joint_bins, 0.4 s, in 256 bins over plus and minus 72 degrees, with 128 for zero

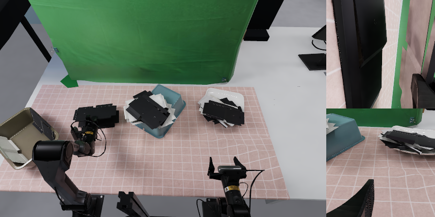R joints -1 -2 1 3 22 -4, 174 -294 147, 95 1 -30, 2 -100 4, 100. L joints 1 103 -26 -9 -53 -87, 404 337 87, 93 15 -34, 34 5 94, 2. Camera -101 -39 941, 56 1 -83, 2 -100 0

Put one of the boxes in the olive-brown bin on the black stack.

128 128 128 128 128 128 255 127 135 128 128 123 126 0
